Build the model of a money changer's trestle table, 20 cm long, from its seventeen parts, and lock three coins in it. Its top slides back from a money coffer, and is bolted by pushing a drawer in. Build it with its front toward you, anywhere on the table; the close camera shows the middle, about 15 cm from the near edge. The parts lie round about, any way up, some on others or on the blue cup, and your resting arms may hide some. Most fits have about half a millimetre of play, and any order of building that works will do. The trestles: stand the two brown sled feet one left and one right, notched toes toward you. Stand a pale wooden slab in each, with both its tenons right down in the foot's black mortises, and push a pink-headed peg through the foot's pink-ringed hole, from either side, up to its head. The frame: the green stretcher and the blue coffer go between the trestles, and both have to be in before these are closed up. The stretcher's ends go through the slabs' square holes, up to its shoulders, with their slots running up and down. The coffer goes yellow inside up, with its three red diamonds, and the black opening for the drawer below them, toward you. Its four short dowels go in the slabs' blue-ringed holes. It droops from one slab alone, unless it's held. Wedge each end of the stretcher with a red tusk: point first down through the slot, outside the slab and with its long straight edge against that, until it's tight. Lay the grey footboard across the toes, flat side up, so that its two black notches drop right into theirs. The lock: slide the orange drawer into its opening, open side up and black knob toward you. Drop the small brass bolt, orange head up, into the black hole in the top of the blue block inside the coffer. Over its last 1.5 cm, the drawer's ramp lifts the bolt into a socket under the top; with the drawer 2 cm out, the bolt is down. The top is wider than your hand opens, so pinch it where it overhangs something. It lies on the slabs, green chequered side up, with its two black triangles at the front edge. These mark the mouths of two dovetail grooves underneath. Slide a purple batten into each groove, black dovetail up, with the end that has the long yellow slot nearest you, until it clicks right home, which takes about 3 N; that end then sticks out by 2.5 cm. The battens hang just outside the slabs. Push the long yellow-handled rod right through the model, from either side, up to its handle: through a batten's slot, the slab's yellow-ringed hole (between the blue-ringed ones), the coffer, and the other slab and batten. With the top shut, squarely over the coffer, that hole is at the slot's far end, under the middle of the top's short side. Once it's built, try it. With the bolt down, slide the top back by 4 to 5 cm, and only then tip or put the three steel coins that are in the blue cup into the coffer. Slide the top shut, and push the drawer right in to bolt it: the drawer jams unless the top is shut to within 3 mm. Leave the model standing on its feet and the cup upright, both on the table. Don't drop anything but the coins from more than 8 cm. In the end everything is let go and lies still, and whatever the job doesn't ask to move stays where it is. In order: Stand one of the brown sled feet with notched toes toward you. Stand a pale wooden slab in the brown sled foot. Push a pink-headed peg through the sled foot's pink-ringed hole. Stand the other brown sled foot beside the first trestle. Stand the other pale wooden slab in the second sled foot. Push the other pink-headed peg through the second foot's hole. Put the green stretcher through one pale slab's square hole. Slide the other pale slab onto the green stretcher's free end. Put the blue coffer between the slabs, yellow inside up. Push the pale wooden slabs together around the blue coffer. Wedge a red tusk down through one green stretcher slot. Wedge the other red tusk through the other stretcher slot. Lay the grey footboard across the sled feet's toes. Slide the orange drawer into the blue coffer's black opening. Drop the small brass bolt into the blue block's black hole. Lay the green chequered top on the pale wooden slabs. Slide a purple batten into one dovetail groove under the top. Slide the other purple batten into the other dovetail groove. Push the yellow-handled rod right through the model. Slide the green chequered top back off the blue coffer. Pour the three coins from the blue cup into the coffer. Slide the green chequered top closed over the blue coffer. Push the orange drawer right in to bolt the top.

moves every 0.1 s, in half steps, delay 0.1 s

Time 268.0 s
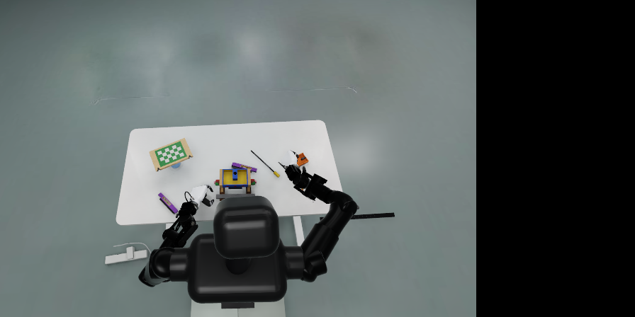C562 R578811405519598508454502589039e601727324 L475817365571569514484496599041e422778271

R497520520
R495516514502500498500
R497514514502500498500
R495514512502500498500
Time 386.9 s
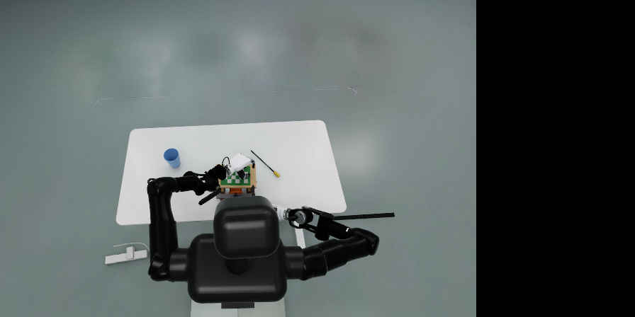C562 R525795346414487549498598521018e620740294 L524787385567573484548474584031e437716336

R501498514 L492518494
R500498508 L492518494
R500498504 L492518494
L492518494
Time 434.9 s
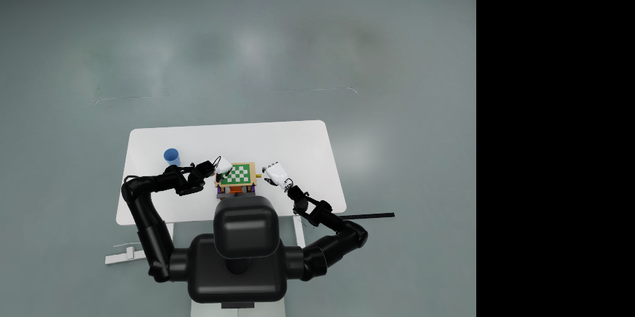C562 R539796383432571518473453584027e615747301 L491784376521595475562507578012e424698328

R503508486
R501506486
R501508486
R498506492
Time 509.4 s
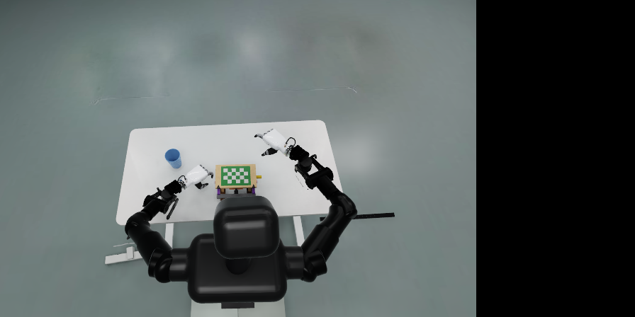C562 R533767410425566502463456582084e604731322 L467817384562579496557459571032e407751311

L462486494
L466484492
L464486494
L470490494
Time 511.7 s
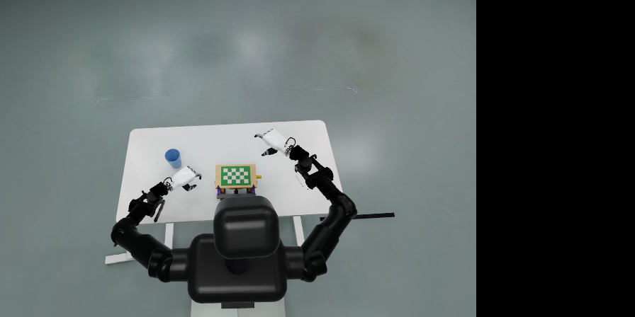C562 R533767410425566502463456582084e604731322 L455811381561579496557459572032e399746304

hold
hold
hold
hold
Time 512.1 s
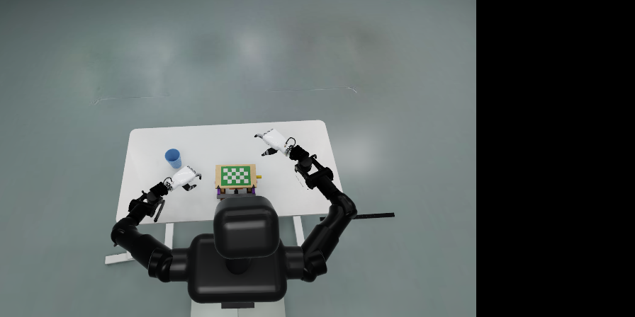C562 R533767410425566502463456582084e604731322 L455811381561579496557459572032e399746304

hold
hold
hold
hold
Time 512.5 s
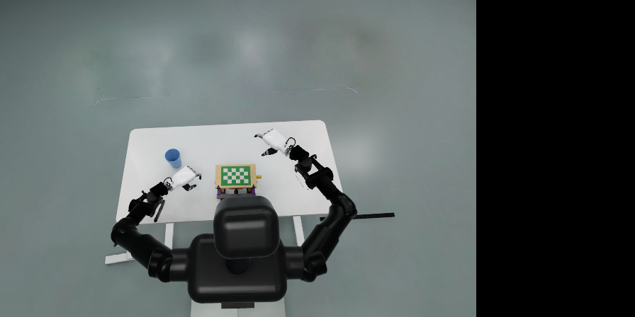C562 R533767410425566502463456582084e604731322 L455811381561579496557459572032e399746304

hold
hold
hold
hold
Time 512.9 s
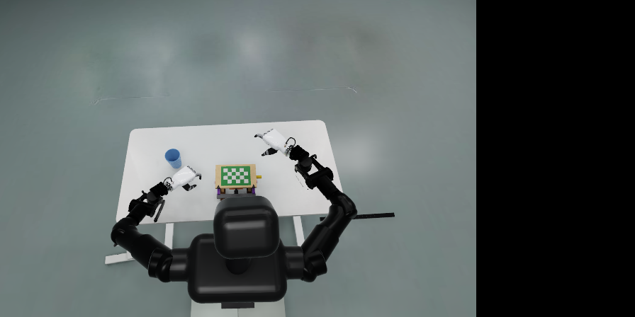C562 R533767410425566502463456582084e604731322 L455811381561579496557459572032e399746304

done
